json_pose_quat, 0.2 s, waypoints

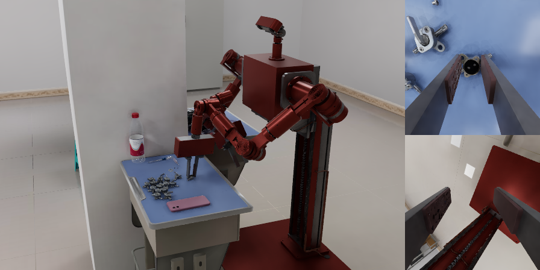R 152 12 31, -22 54 -81, 31 -75 -59, 53. L 393 31 21, 9 -8 -99, -99 -12 -8, 23. Camera 943 1677 830, -32 -88 -34, -94 34 0
{"right": {"position": [0.152, 0.012, 0.031], "rotation": [0.304, -0.932, -0.187, 0.059], "gripper": 0.053}, "left": {"position": [0.393, 0.031, 0.021], "rotation": [0.002, -0.746, 0.664, -0.060], "gripper": 0.023}}

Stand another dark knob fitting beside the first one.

{"left": {"gripper": 0.035}}
